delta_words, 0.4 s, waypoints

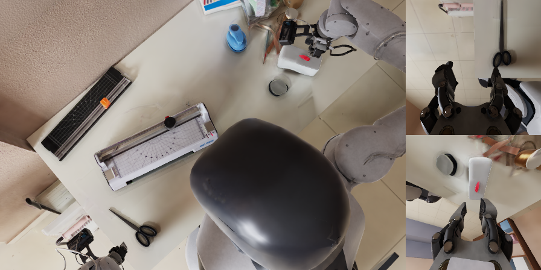R 337 1125 479, -6 100 0, 24 1 97, 30. L -267 1192 -140, -11 99 13, 74 0 67, 78. Camera 1282, 0 98 18, 100 0 0

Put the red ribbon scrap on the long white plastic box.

R left 1 up 7 away 1 ccw 1 tipleft 1 open 1 L right 1 tipaway 0 open 2
